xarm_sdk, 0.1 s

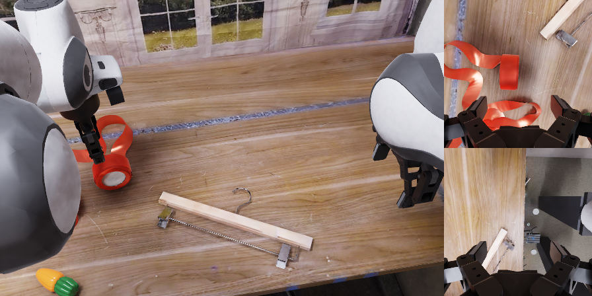R 320 -253 305, -3 0 -100, -100 0 3, 85. L 590 229 177, 1 -2 -100, -98 -22 0, 85. Camera -16 77 860, 62 -12 -78, -18 -98 0
right.set_servo_cartesian([319.5, -253.5, 305.3, 178.5, 0.0, -90.2])
right.set_gripper_position(850)
left.set_servo_cartesian([590.4, 228.9, 177.1, -179.8, -0.9, -77.4])
left.set_gripper_position(849)

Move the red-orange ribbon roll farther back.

left.set_servo_cartesian([602.1, 226.5, 167.4, -180.2, -0.2, -76.9])
